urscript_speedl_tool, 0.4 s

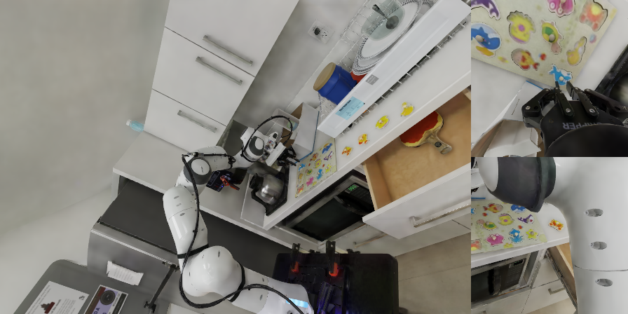R -273 521 1180, -6 100 5, -99 -7 13, 25. Camera 567, -32 16 93, 46 89 0

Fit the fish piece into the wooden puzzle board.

speedl(in_tool([0.001, -0.001, -0.001, 0.00, 0.00, 0.00]), a=5)
rq_move(179)
